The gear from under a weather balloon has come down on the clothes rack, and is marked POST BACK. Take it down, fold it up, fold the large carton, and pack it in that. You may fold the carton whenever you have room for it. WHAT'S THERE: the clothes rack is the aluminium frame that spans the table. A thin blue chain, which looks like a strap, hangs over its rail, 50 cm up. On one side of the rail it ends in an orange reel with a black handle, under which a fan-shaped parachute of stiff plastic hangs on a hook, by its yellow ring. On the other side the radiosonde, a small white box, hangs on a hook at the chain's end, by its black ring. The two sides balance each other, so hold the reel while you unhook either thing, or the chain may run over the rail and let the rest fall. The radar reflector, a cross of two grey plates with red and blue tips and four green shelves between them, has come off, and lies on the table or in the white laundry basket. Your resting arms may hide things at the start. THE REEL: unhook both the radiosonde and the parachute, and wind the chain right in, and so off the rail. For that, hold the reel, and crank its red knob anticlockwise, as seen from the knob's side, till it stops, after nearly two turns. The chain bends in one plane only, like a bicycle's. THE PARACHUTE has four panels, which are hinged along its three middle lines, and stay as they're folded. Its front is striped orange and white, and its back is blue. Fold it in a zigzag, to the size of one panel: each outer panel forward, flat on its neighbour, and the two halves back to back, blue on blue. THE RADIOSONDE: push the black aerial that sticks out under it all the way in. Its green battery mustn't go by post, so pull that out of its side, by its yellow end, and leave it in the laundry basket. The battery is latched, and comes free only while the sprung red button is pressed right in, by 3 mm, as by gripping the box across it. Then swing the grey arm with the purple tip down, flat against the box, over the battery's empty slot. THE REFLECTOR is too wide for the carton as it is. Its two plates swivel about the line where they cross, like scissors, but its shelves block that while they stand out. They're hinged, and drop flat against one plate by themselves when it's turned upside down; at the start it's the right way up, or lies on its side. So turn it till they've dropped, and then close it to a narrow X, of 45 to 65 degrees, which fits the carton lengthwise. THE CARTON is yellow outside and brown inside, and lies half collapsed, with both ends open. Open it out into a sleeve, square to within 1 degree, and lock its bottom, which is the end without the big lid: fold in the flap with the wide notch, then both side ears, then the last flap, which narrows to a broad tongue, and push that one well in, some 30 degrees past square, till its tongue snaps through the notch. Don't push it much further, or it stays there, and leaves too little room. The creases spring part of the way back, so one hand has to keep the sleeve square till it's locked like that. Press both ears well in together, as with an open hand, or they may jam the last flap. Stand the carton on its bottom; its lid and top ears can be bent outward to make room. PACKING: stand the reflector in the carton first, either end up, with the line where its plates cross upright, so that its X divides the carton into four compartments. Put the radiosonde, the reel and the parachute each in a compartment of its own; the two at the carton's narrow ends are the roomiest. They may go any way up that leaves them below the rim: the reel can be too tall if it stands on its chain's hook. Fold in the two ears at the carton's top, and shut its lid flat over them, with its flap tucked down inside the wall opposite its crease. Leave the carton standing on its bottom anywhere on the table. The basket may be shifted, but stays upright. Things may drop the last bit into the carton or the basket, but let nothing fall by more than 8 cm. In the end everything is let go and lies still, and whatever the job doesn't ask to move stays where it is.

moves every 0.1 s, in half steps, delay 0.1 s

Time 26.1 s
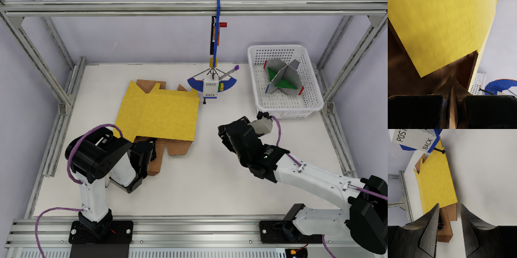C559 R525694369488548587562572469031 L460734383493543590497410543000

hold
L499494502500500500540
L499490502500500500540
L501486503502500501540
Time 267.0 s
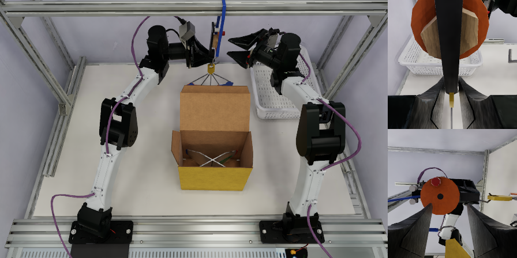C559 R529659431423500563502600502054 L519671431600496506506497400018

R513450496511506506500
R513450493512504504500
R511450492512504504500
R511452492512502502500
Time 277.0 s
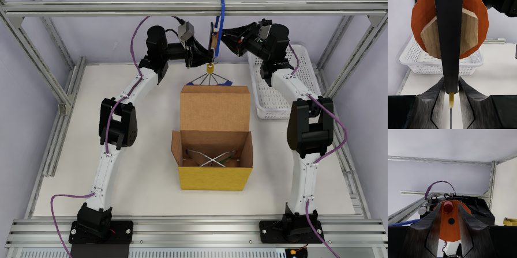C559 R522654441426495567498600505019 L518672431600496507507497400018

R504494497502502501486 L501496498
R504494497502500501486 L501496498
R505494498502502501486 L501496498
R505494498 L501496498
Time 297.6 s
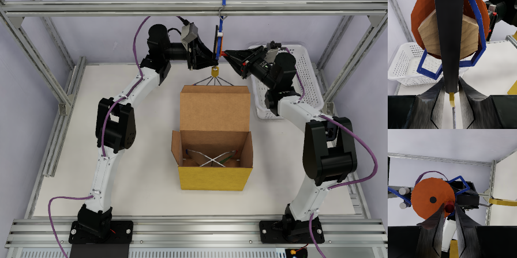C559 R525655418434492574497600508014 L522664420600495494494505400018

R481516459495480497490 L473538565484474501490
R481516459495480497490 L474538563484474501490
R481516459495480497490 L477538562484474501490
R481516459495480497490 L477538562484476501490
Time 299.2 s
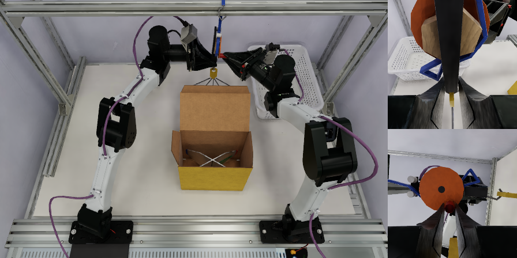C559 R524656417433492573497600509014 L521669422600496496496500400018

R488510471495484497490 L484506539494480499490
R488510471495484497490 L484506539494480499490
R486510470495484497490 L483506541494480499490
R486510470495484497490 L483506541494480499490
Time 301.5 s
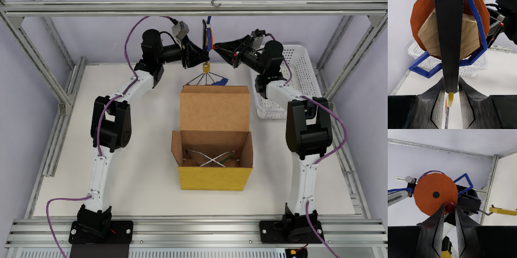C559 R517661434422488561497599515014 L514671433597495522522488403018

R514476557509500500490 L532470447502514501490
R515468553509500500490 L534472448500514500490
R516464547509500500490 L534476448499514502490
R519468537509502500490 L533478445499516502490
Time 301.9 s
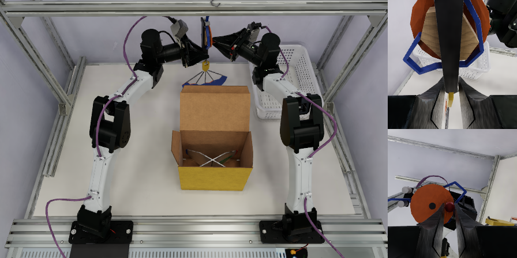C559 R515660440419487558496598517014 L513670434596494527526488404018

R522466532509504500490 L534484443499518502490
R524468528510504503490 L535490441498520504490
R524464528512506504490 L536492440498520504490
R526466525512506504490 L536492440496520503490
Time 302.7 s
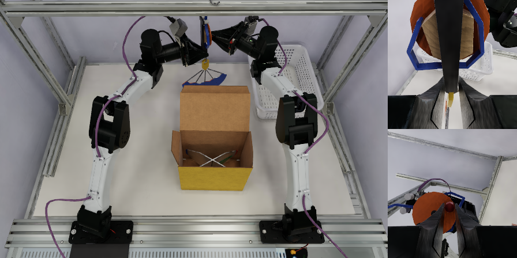C559 R514658444417485554496598520014 L512669435595493530529488405018

R530456516514508503490 L536494440498522504490
R529462513512508504490 L536496440498522504490
R529462513512508504490 L536496440498522504490
R529464513512508504490 L536496440498522504490
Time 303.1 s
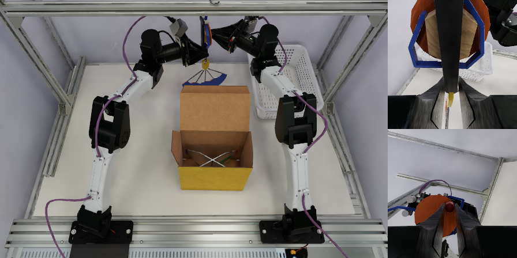C559 R514657445417485554496598521014 L513669435595493530529488405018

R529462513512508504490 L536494440496522503490
R529462513512508504490 L536494440496522503490
R531462514512508504490 L535494441496522503490
R529462513512508504490 L536494440498522504490
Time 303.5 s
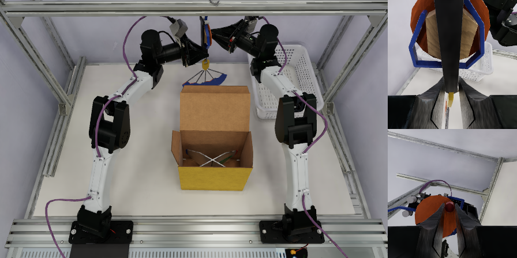C559 R514657445417485554496598521014 L513669435595493530529488405018

R529462513512508504490 L535494441498522504490
R529464513512508504490 L535494441498522504490
R529462513512508504490 L535494441498522504490
R531464514512508504490 L535494441498522504490
R529462513512508504490 L535494441498522504490
R531464514512510504490 L533492445498522504490
R531466514512510504490 L529490452498520504490
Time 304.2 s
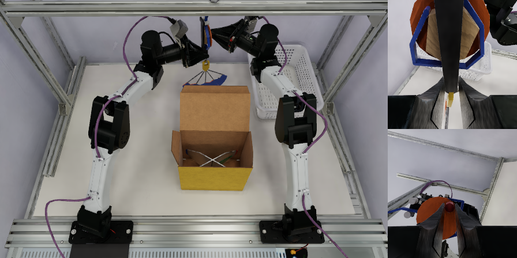C559 R513656445417484554495598521014 L513670434595493530529487405018

R531468514512510504490 L526488459501518503490
R531468514512510504490 L526488459502518501490
R531468514512510504490 L526488459504518502490
R531468514510510503490 L525488461504518502490
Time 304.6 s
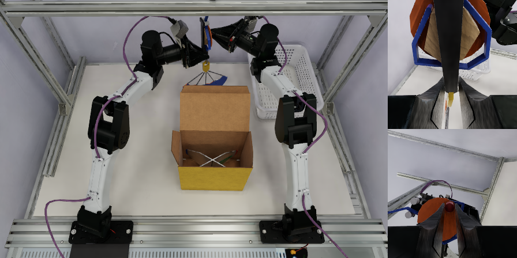C559 R513656445417484554495598522014 L513670434595494530529485405018

R531468514510510503490 L525488461504518502490
R530468516510510503490 L525488461504518502490
R530468516510510503490 L525488461504518502490
R531468514510510503490 L525488461504518502490
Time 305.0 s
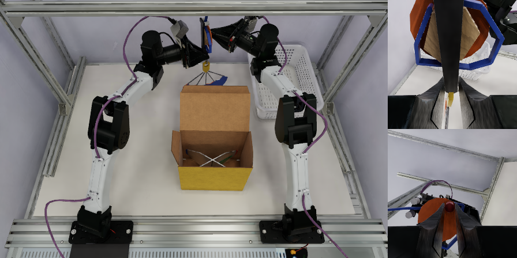C559 R513656445417484554495598522014 L513670433595494530529485405018

R530468516510510503490 L525488461504518502490
R530468516510510503490 L524488463504518502490
R530468516510510503490 L523488465506518501490
R532470517510510503490 L522488466506518501490
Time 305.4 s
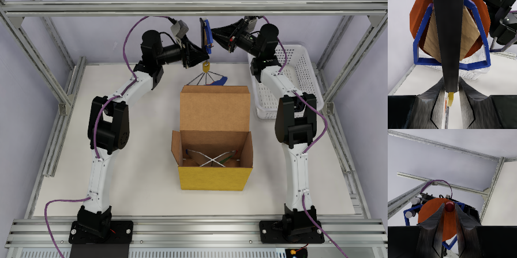C559 R513656445417484553495597522014 L513670433595495530529484406018

R532470517510510503490 L522488466506518501490
R532470517510510503490 L522488466506518501490
R532470517510512503490 L522488466506518501490
R530470516510512503490 L521488468506518501490
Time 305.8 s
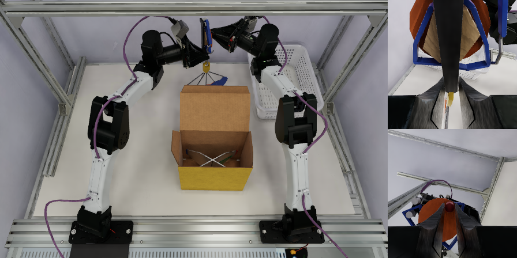C559 R513656445417484553495597522014 L513670433595495530529484406018

R530470516510510503490 L521488468507518499490
R530470516510510503490 L521488468507518499490
R530470516510512503490 L521488468507518499490
R530470516510512503490 L521488468507516499490
R530470516510510503490 L521486468509516500490
R530470516510510503490 L518488469509516500490
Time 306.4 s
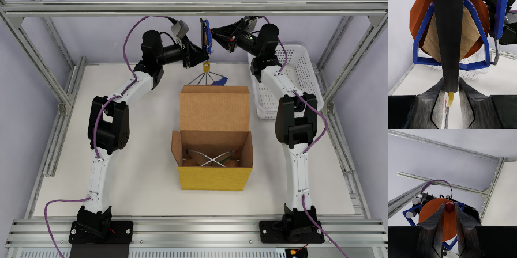C559 R514656445417484553495597522014 L513670433595495530529484406018

R530472516510510503490 L518488469509516500490
R530472516510512503490 L518488469507516499490
R529450522507512504490 L520502465509516500490
R529430526507512504490 L519516463509518500490
R530418520505512503490 L519522467511518501490
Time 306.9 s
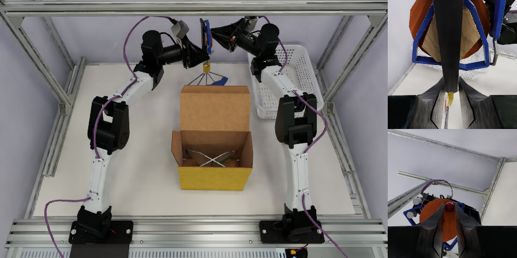C559 R513654444417483553495597523014 L513670432595495530528484405018

R533424515503516504490 L518522473509518500490
R537436510500520504490 L519534476505520503490
R539432502499522506490 L519544481504520505490
R541422490502522505490 L518542487506520505490
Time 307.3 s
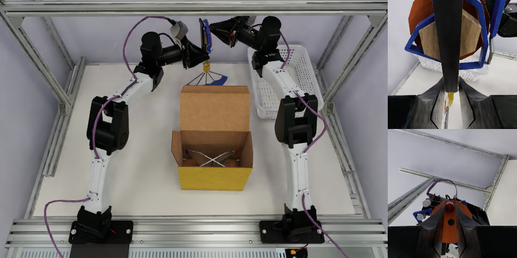C559 R513650443415485550496597523014 L513669432595493530529486405018

R542414479502522505490 L516544490506520505490
R542410467505520507490 L514544498506518505490
R542410459507518508490 L512546508506516505490
R539420450508516506490 L510552516504512505490
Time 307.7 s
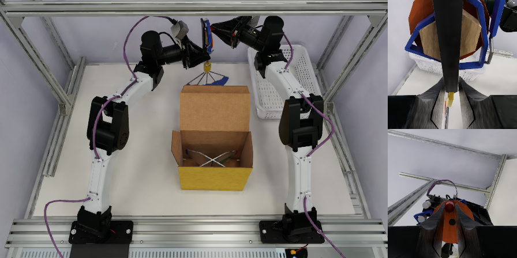C559 R515647440417488555498598519015 L514667430597492524523489403018

R533428445510510507490 L506560528500508504490
R527438440510506507490 L499558538
R519440433512502506490 L491554547495496504490
R513446428512498506490 L488548554495490504490
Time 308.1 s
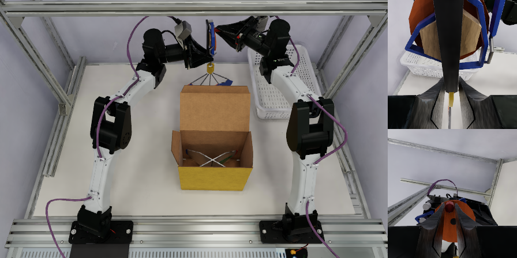C559 R519646436423489562500599517014 L517666427599492513512493401018

R507450429512494506490 L487542556495486502490
R503456434513490505490 L480542564493482501490
R495460441512486504490 L474546572491476500490
R490466445507484504490 L470546579491472500490
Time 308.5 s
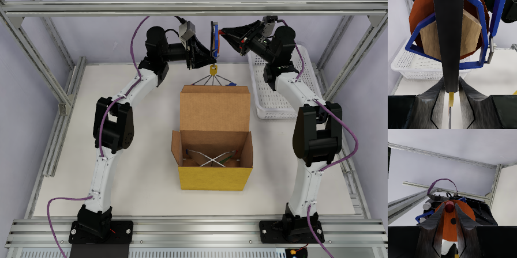C559 R523645432427487567500598519014 L520665423600494504504496400018

R488472444507482504490 L468544583492470498490
R487474442505482503490 L467540585492468498490
R487476439506482501490 L467536586492468498490
R485478438504480502490 L467532589493466496490
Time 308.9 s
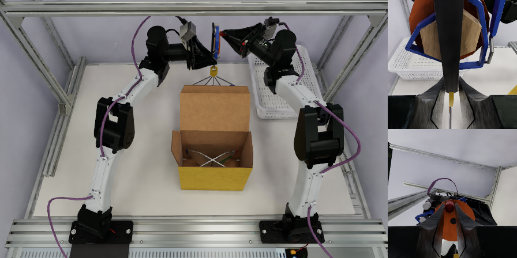C559 R524646431429486569499598520015 L520666422600494501500495400018

R482480439504478500490 L466530593493464496490
R480482442504476500490 L464532596493462496490
R477482448503476499490 L463534598493460496490
R477484450503474499490 L462534600493458496490
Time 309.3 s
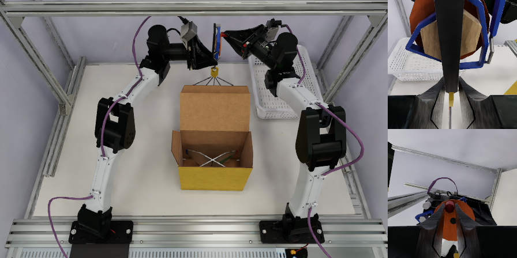C559 R525645430430484570499598521015 L521665421600495498497496400018

R475484449501474498490 L462534600493458496490
R475484449501474498490 L462534600493458496490
R477484450500474500490 L462534600493458496490
R475484449501474498490 L462534600493458496490
R475484449501474498490 L462534600493458496490
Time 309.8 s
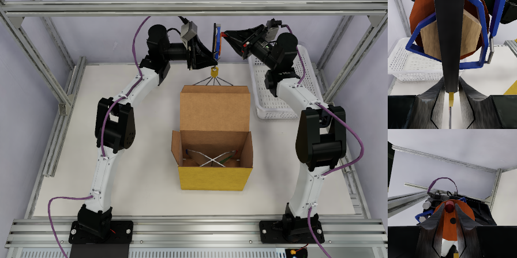C559 R525645430430484570499598521015 L521665421600495498497496400018

R475484449501474498490 L462534600493458496490
R477484450501474498490 L462534600493458496490
R475484449501474498490 L462534600493458496490
R477484450501474498490 L462534600491458495490
R476486451501474498490 L462536600491458495490
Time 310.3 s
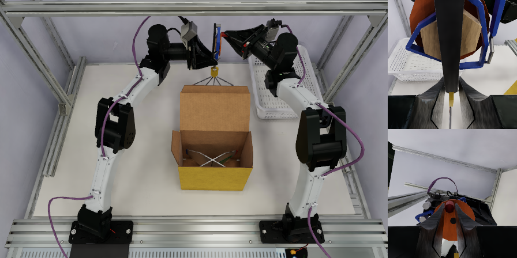C559 R525645429430484570499598521015 L521665421600495497497496400018

R476486451501474498490 L462536600491458495490
R469492516509474500490 L466550566491458495490
R462498577518474500490 L471564534491458495490
R463486580518476500490 L471572530488458496490
R479468566514490503490 L482560518492472498490
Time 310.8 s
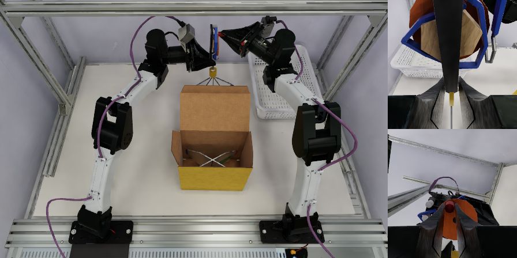C559 R520648433422484560498597523015 L517669424599494511510493401018

R511436535510508507490 L504548505503492499490
R528404524513516509490 L517538493
R533400515515518510490 L517538498
R534406509514520512490 L517550502
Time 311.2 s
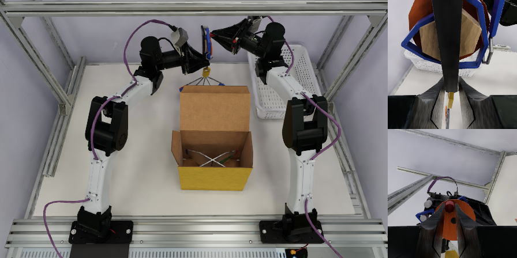C559 R515650436416487552499598522015 L514671426598492520520494402018

R538408501514522512490 L517556507494506503490
R539406491514522512490 L517556511494506503490
R541404478514522512490 L516556517494506503490
R538404470514520512490 L515556523494504503490
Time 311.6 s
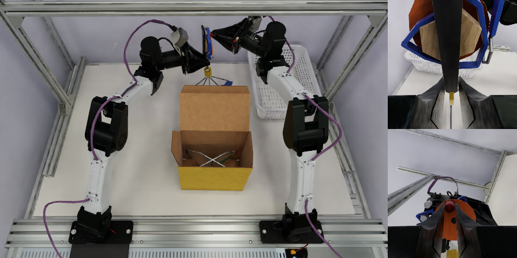C559 R515649435416487553499598521014 L514670425598491519519495402018

R535412467514518512490 L509562534493502505490
R529424461515514510490 L505570543488496505490
R523434456515510510490 L498574551486492506490
R519438451515506510490 L494572560484488505490
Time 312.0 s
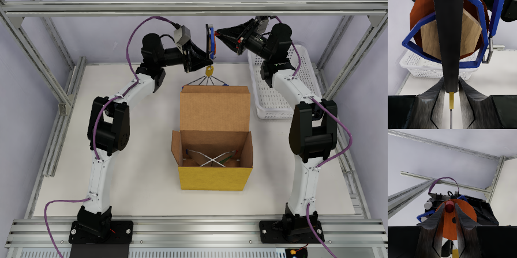C559 R519646431421487560500598521014 L517667423599491511511499401018

R517442446518502509490 L488568566485486503490
R512446443519498507490 L486564571483482502490
R505454437517494507490 L480562578483478502490
R498462434515490506490 L476556586481472502490
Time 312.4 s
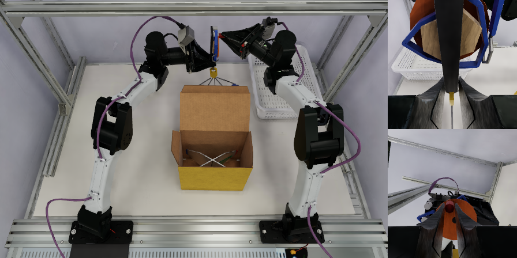C559 R523646429426486565500598522014 L520667421600492503503500400018

R494460438515486506490 L472556589482468500490
R488460444514482503490 L467556593482464500490
R480462451512480502490 L465558599482460500490
R479464453511480501490 L462558600482460500490
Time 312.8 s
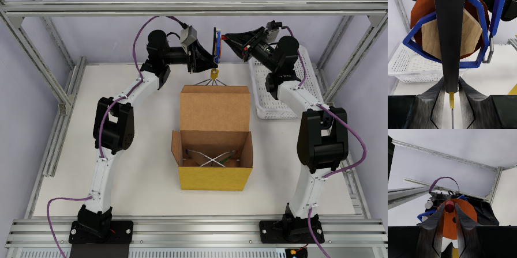C559 R525645427429483568500597524014 L521667419600493498498500400018

R479464453510480503490 L462558600482460500490
R479466453508480502490 L462560600480460499490
R479466453508478502490 L462558600481460497490
R479464453509478500490 L462558600483460498490
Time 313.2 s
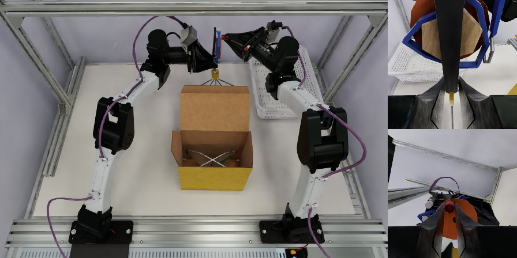C559 R525645426429482568499597525015 L521667419600494498498500400018

R478464455509478500490 L464558601483460498490
R478464455509480500490 L462558600483460498490
R479464453508478502490 L464558601483460498490
R479464453508478502490 L462558600483460498490
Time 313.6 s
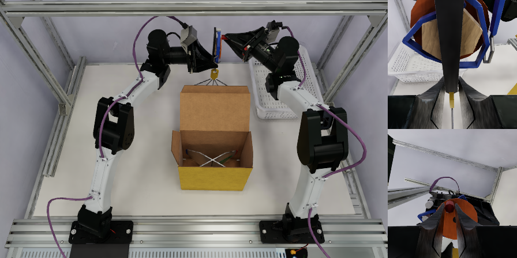C559 R525645426429482568499597525014 L521667419600494498498500400018

R479464453508478502490 L462558600483460498490
R478464455509478500490 L462558600483460498490
R478464455509478500490 L462558600483460498490
R480466456509480500490 L462558600483460498490
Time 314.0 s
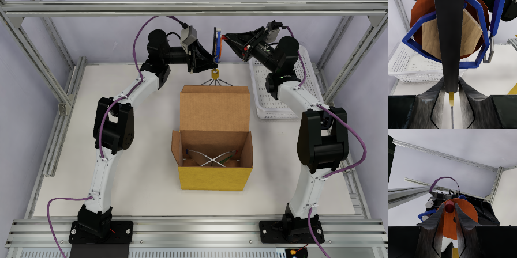C559 R525645426429482568499597525014 L521667420600494498498500400018

R480468456509480500490 L465556594483460498490
R480470460508482502490 L467546585483462498490
R489466469508488502490 L476534564485470499490
R500456478512492502490 L486532549485474499490
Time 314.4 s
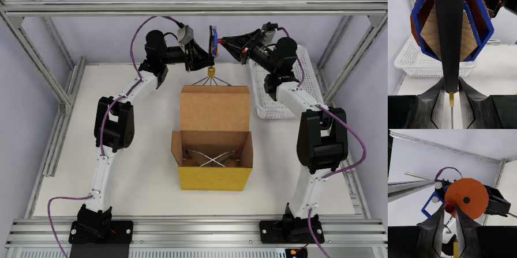C559 R522646423424484563498597523015 L518670426600493505505499400018

R502456479512494502490 L489534546485476499490
R502456479512494502490 L489534546485476499490
R502456479512494502490 L489534546485476499490
R502456479512494502490 L489534546485476499490
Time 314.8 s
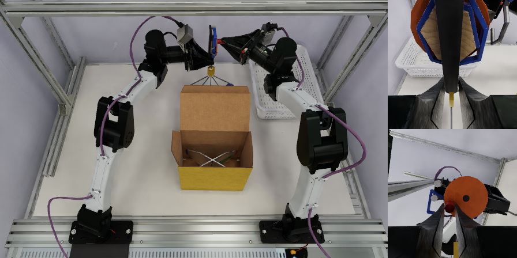C559 R522647423424484563498597523015 L518670426600493505505499400018

R502456479512494502490 L489534546485476499490
R502456479512494502490 L489534546485476499490
R503458481512494502490 L490534545485476499490
R503458481512496502490 L489534544485478499490
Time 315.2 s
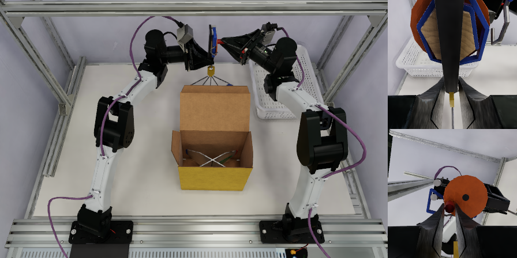C559 R522647423424484563498597522015 L518670426600493506506499400018

R501456480512496502490 L490534542485478499490
R500456482512496502490 L490534540485478499490
R500456482514496503490 L490534540485478499490
R503454481514496503490 L490532540485478499490
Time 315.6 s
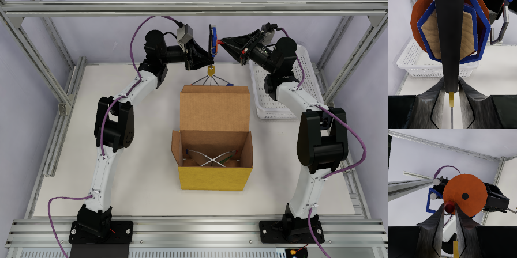C559 R522647423424485563498598522015 L518670427600493506506500400018

R503454481514496503490 L489534539485478499490
R503454481514496503490 L489534539485480499490
R501454480514496503490 L489534539484480501490
R500454482514496503490 L489534539484480501490
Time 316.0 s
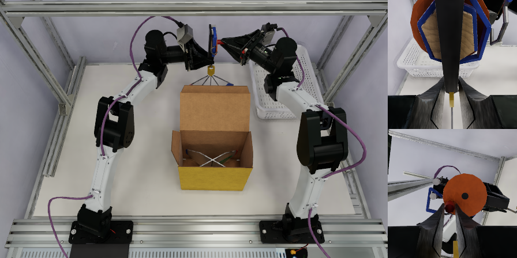C559 R522647423424485563498598522014 L518670427600493506506500400018

R500454482514496503490 L489534539484480501490
R500454482514496503490 L490534537487480500490
R501454480514496503490 L490532537487480500490
R503454481514496503490 L490534537485480499490
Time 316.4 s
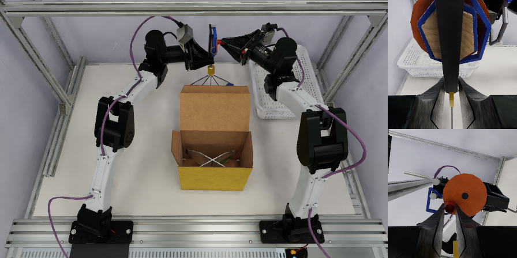C559 R522647423424485563498598522015 L518670427600493506506500400018

R502454483514496503490 L490534537484480501490
R501472471514494503490 L490524537484480501490
R502488461514492503490 L490512537484480501490
R504504453512492502490 L489506539484480501490
R504512453511492501490 L489502539487480500490
R500518457509492500490 L489502539487478500490
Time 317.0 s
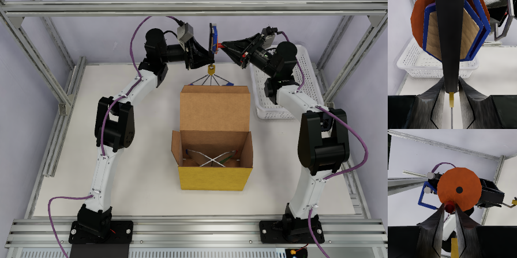C559 R523649421424484563498598522015 L519669426600493506506499400018

R496530460506490501490 L481498542487478500490
R490542468503488499490 L474492545489474499490
R485554472499486497490 L472482546492474498490
R483562480497486496490 L472476546495472497490
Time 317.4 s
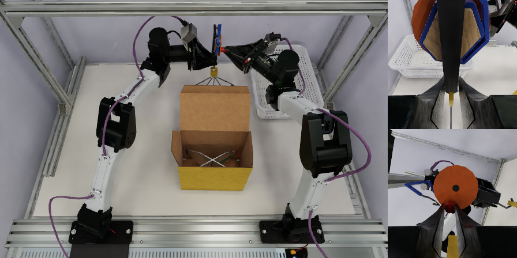C559 R525652419426482565497597524015 L521669424600495502502495400018

R482572486496486495490 L470468545497470496490
R479582498491484495490 L471462543498468495490
R478594509489484494490 L470456541500468496490
R476604521486484493490 L471452534501468494490
